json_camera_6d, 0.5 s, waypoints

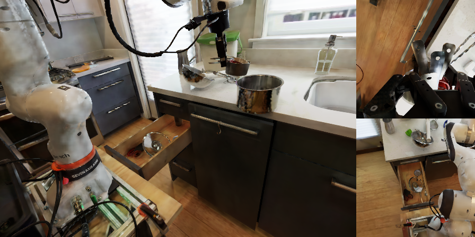R 175 -215 669, 26 83 48, 25 -54 80, 47. Camera 366, -13 -86 -50
{"arm": {"position": [0.175, -0.215, 0.669], "rotation": [-0.933, 0.093, 0.348, 0.246, -0.543, 0.803], "gripper": 0.047}}

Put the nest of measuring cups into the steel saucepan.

{"arm": {"position": [0.240, -0.218, 0.650], "rotation": [-0.933, 0.105, 0.344, 0.225, -0.576, 0.786], "gripper": 0.007}}
